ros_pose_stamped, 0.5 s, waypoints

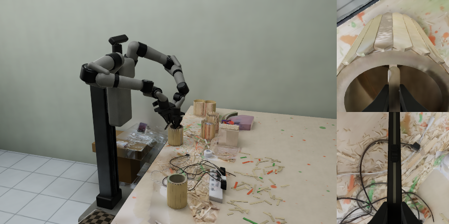R 382 -191 232, 19 16 -97, 63 74 24, 11. L 354 21 110, 1 0 -100, 43 90 1, 9. Camera 909 -1657 857, -32 88 -34, 94 34 0
right_pose: {position: {x: 0.3821, y: -0.1914, z: 0.2323}, orientation: {x: 0.344, y: 0.931, z: 0.109, w: 0.060}}
right_gripper: {position: 0.0111}
left_pose: {position: {x: 0.3537, y: 0.0213, z: 0.1097}, orientation: {x: 0.220, y: 0.975, z: 0.002, w: 0.002}}
left_gripper: {position: 0.0086}

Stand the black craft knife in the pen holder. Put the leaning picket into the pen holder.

right_pose: {position: {x: 0.3821, y: -0.1916, z: 0.2322}, orientation: {x: 0.344, y: 0.931, z: 0.108, w: 0.060}}
right_gripper: {position: 0.0000}
left_pose: {position: {x: 0.3538, y: 0.0214, z: 0.0950}, orientation: {x: 0.216, y: 0.976, z: 0.005, w: 0.002}}
left_gripper: {position: 0.0024}
